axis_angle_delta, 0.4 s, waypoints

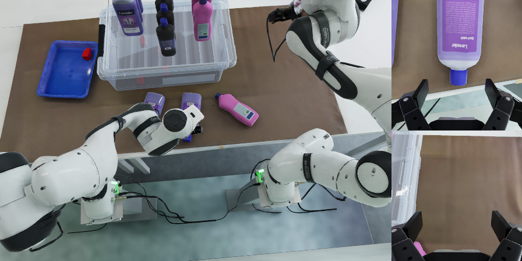R 479 -405 377, 50 4 -87, 3 -100 -2, 88. L 180 -4 96, 25 -6 -97, -17 -99 1, 87. Camera -195 -29 1110, 35 -2 -94, -9 -100 -1

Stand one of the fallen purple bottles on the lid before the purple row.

right position: 0.0 0.0 0.0; rotation: 1.00 0.00 0.08 0.1
left position: -1.3 -0.2 -1.8; rotation: 0.47 0.80 -0.38 3.2; gripper: 8.8
